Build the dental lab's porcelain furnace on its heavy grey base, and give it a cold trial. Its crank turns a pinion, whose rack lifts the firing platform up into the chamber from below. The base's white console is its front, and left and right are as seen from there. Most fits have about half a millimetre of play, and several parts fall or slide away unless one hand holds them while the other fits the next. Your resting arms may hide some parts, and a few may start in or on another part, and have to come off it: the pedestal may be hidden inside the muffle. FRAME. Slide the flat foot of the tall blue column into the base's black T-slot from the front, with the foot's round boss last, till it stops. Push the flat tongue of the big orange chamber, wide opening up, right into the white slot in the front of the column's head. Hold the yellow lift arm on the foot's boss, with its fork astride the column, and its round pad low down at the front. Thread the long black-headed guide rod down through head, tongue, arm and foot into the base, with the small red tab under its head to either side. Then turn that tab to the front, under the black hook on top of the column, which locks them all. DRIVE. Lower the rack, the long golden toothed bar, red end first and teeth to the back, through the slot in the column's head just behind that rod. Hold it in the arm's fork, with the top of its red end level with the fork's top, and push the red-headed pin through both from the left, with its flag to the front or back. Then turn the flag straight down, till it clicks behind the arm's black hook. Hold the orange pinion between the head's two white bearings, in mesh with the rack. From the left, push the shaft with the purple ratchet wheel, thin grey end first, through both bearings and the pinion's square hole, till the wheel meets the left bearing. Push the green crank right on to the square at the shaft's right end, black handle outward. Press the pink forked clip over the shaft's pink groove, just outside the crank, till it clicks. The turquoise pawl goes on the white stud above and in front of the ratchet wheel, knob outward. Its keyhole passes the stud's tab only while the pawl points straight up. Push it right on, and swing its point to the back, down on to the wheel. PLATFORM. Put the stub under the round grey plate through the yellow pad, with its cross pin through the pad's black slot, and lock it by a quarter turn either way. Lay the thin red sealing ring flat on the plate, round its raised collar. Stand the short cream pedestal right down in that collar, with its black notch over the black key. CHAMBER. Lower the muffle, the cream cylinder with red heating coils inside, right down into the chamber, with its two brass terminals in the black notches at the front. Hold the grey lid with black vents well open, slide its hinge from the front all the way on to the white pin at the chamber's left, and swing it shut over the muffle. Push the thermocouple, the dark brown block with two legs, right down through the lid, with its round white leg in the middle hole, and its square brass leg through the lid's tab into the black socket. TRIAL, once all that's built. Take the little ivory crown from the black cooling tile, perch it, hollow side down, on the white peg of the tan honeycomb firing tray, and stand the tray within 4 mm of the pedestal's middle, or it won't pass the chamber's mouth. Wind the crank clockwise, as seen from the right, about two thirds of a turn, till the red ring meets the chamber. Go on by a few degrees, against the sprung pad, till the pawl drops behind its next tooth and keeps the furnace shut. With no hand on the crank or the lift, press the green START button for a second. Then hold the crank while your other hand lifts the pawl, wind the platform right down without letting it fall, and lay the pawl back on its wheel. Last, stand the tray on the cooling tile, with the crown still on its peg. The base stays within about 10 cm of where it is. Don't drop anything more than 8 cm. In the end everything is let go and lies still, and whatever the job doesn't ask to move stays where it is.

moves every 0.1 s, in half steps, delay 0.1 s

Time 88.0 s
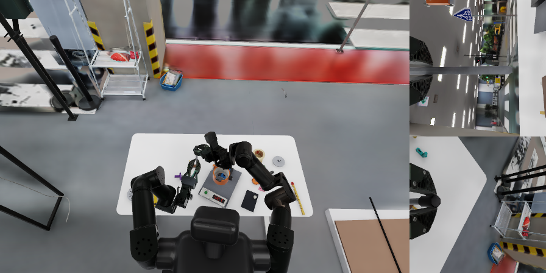C556 R494771414446560559578509562018e590756337 L496795410527496596404506528012e440737348

L500500500500500500506e480506494
L492504500
hold
hold
hold
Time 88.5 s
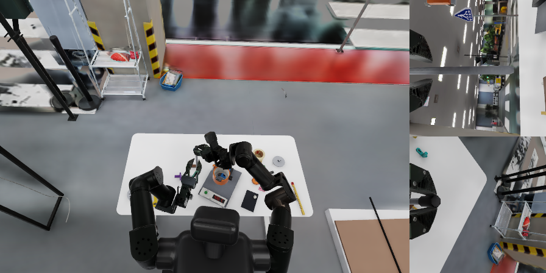C556 R494771414446560559578509562018e590756337 L496795410527496596404506528026e438738347

hold
hold
hold
hold
hold
L498500488500500500536
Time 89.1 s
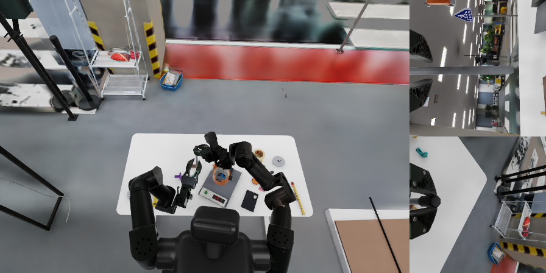C556 R494771414446560559578509562018e590756337 L496795410528496596404506528026e437738347

L494500479500500500537
L485504456495498497528e449514479
L478506439493494493512e431522471
L477510454480488483500
L488510478473486479500
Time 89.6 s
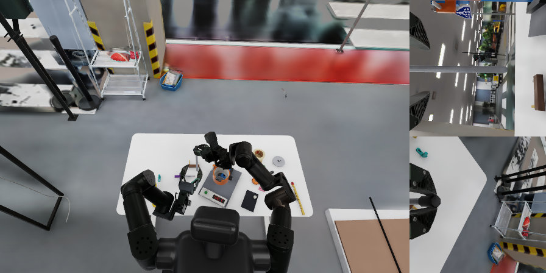C556 R494771414446560559578509562018e590756337 L492796401525499597404510524062e428740344

L492506491473486477500e468506484
L491504496475486476500e461508479
L487506498473486475500
L494504499473490475500
R502500510 L494498501475490474500
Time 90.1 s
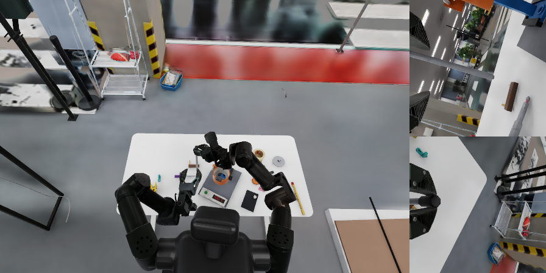C556 R494771414446560559578509562018e590755338 L490799399515520597406534507063e422741340

R506500519e507484507 L492500502477490474500e466494482
R521478533497502505490e512472510 L490500502477492474500e454500474
R534460540493502507490 L486502501476492470500
R538442519494504509490 L490500500480494473500
R535434493494504509490 L488498500486494478500
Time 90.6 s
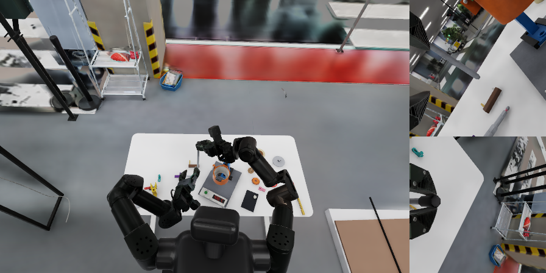C556 R498766420444560557578515561018e592751339 L488800399515538591417555491063e415739337

R533434479492502512490 L488498500488494480500e459510465
R522458489497502507490 L492498502493496487500e465514468
R527460493501500504490 L489506498491496487500
R534450485499500504490 L489510498487496484500
R547434489501502506490 L484508499486494480500
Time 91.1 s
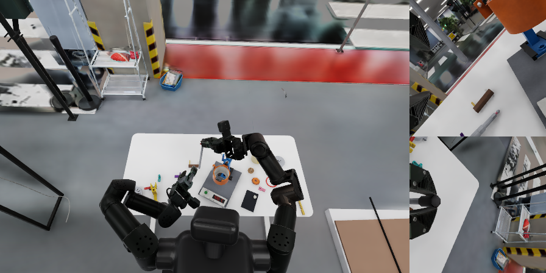C556 R505754416441559555577523559018e597747339 L485801399518544588427566482063e407739330

R529458492 L490500500493496487500
R526460489 L485508497491494487500
R526450478498502500490 L481516496488494482500e470510461
R535434479500504502490 L475520497486492480500e464510454
R522458489 L481512498492494489500
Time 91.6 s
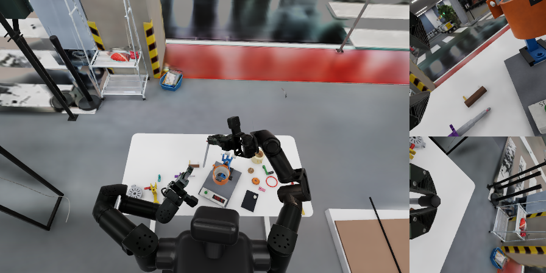C556 R512741412440558555577526558018e603741338 L481804398521550584439574471063e400740323

R535468493507504496490 L481516496492496489500
R551464488511506494490e543474481 L472528491489494484500
R563454488513508493490e550468476 L460532492486490482500
R542474494507506495490 L476520494492494489500
R544482495511504492490 L472524491492494489500
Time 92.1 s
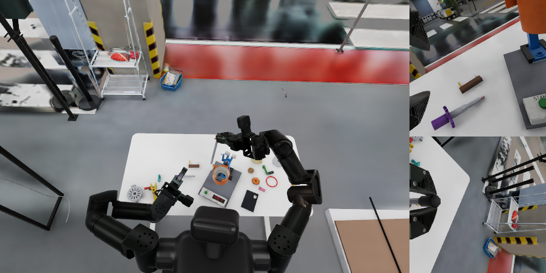C556 R523732409444556561581520556018e611735335 L475810397523555580450577461063e394741314

R560480492516504489490 L462538483487494484500
R574474494520506488490 L447546482484492483500
R546486495513504493490 L466526492492494491500
R530518496507504495490 L461524487492494489500
R528544497507502495490e530526464 L455532476488494482500
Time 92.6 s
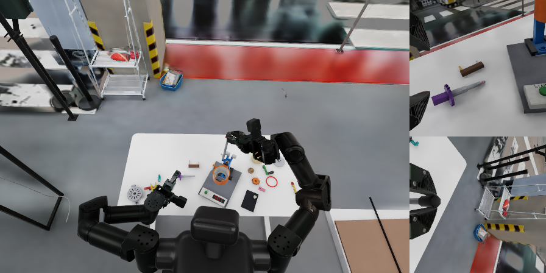C556 R535727407450552570584507554018e618734329 L468818393527560575462579452063e389738305

R534554497509502494490e534530457 L434542476485490485500
R526532499505504495490 L439536471486488480500
R509514496 L439528467487488476500
L450522475489490484500
L451516477488488482500
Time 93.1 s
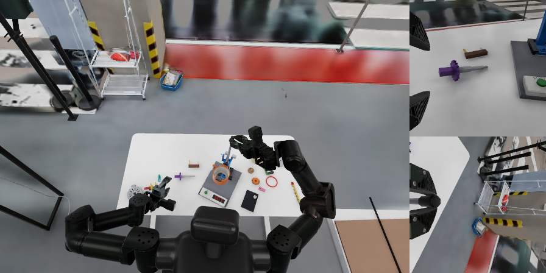C556 R540735407453550573584502553018e623739323 L455826385533563570481577440063e383733293

L455512468488488472500
L442514467486482472500
L451514467484482473500
L463512467484482473500
L461514467484482473500
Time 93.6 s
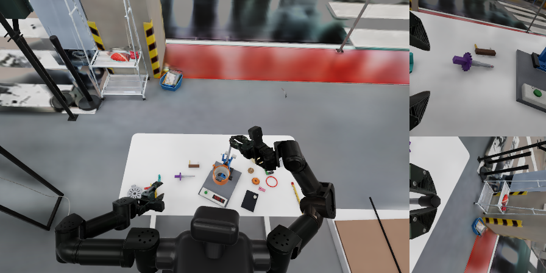C556 R540735407453550573585502553018e623739323 L445828377541561567509571430063e381728284

Re507490496 L471514467484482473500
Re507490495 L471516467484480473500
L479518467484482473500
L479520465483482475500
L481520467482482473500
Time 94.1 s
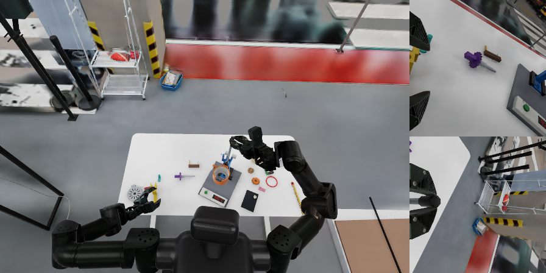C556 R540735407453550573585502553018e624738322 L440831369546559566538554425063e380726279

L481520467482480473500
L479522467483480475500
L485520466484482473500
L481522467484482473500
L479526465485480474500
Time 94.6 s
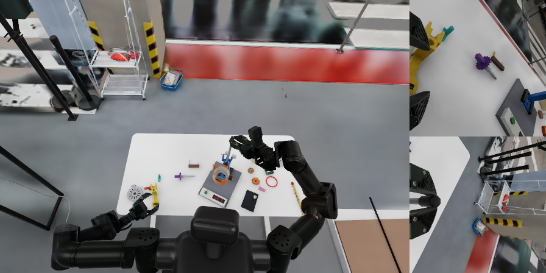C556 R540735407453550573585502553018e624738322 L436833362549555567563530429063e381727279

L479524463485480474500
L481524465488482478500
L482520473491488485500
L487518476494492489500
L490514480494492491500
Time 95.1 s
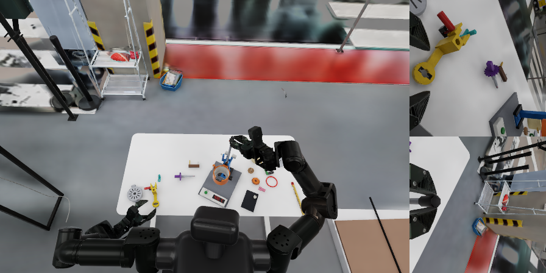C556 R540735407453550573585502553018e624738322 L431837356549552570578510438063e381730280

L492514481495494493500
L493510485496494493500
L493510485496494493500
L495512483495496493500
L495510483495496493500
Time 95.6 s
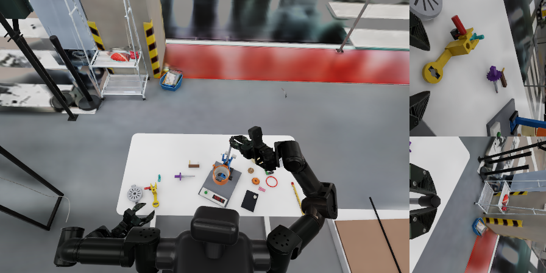C556 R540735407453550573585502553018e624738322 L429839353549550572582502443063e381732281

L496508489
L498506492
L502504498
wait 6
L510510510
L519520523
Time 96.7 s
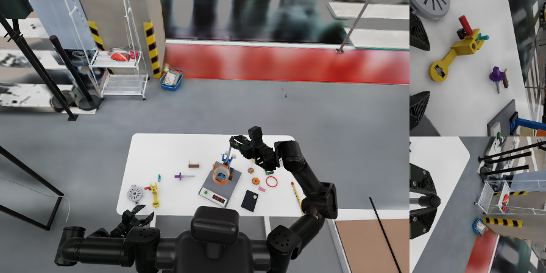C556 R540735407453550573585502553018e624738322 L428841351549550571583499444063e382733281

L516514519
L510510520
L511512522
L515512524
L510508520
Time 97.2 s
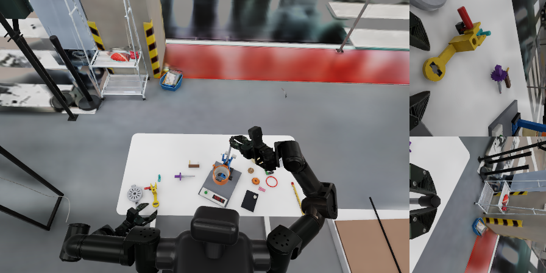C556 R540735407453550573585502553018e624738322 L432845356549551571583499444063e383737285

L507508517
L507506517
L507506515
L505506515
L505506515
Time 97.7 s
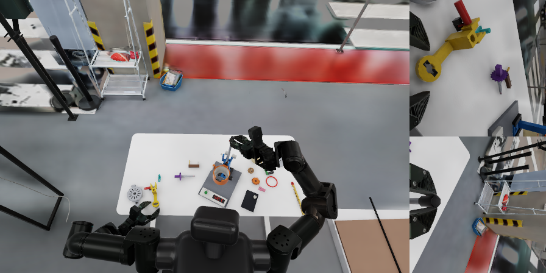C556 R540735407453550573585502553018e624738322 L434847358549551571583499444063e384739288

L502502512
L499500506
L499500504
hold
L499498504
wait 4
L500500500500500502460
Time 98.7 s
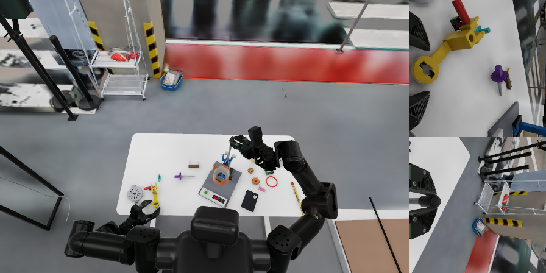C556 R540735407453550573585502553018e624738322 L435848360549550571583499444063e384740289

L500500500500500500460
L502498500500500500460
L502500498500500500460
L500500498500500500460
L500500498500500500460
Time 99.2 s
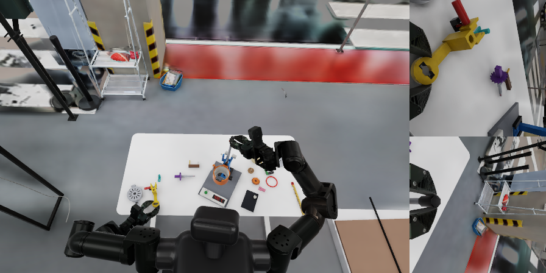C556 R540735407453550573585502553018e624738322 L435847361548551571583499444041e384740289

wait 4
L502494502
L502488502
L503478505
L505470507
L508466509
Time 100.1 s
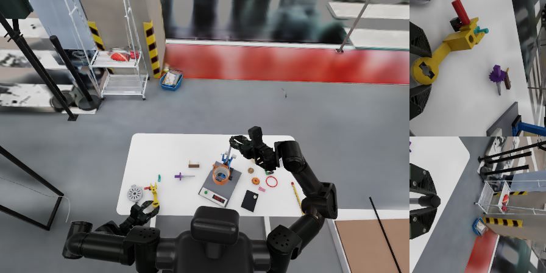C556 R540735407453550573585502553018e624738322 L435846360548551571583499444041e383738288

L508466509
L506478509
L504490507
hold
hold
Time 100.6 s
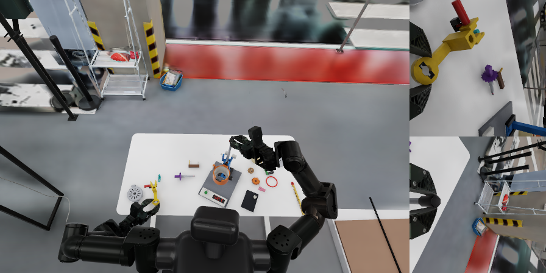C556 R540735407453550573585502553018e624738322 L436840361548551571583500444041e382734285

hold
L509494506
L516490509498500502490
L536478517496500501490
L552466524496500501490
L547466523
L549468519497502496490
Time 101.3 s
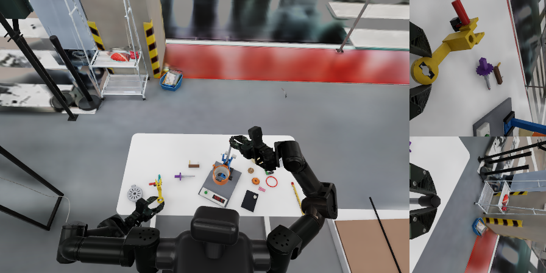C556 R540735407453550573585502553018e624738322 L444836364548554569583499444041e382732284

L556474513493506495490
L569466519495508493490
L544474514497504495490
L545478513498508492490
L556482517496512493490
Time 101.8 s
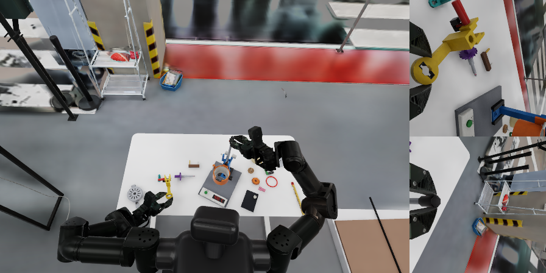C556 R540735407453550573585502553018e624738322 L457830367553555564580493440041e382731286

L570476525496514491490
L546480517499508494490
L541484522503510495490
L551488531505516495490
L561482543507520495490
